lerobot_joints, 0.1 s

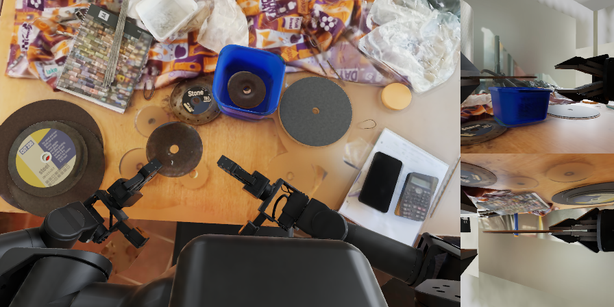R joints -7 -45 72 -114 70 10 -19, 249 59 141, 50 87 0, 0 0 100, 39. L joints 32 82 -43 -117 -49 15 58, 226 235 142, 75 -66 0, -1 -1 -100, 3. Camera 154 35 849, 17 1 -99, 9 -100 0
{"right_j1.pos": -7.4, "right_j2.pos": -45.1, "right_j3.pos": 71.6, "right_j4.pos": -114.4, "right_j5.pos": 69.5, "right_j6.pos": 10.4, "right_j7.pos": -19.0, "right_grip.pos": 36, "left_j1.pos": 32.3, "left_j2.pos": 82.3, "left_j3.pos": -42.5, "left_j4.pos": -117.5, "left_j5.pos": -48.7, "left_j6.pos": 15.3, "left_j7.pos": 57.5, "left_grip.pos": 2}

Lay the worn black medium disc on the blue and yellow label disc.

{"right_j1.pos": -7.1, "right_j2.pos": -50.8, "right_j3.pos": 70.2, "right_j4.pos": -116.2, "right_j5.pos": 66.9, "right_j6.pos": 8.7, "right_j7.pos": -22.2, "right_grip.pos": 38, "left_j1.pos": 38.2, "left_j2.pos": 88.2, "left_j3.pos": -44.2, "left_j4.pos": -118.0, "left_j5.pos": -35.3, "left_j6.pos": 22.3, "left_j7.pos": 67.3, "left_grip.pos": 0}
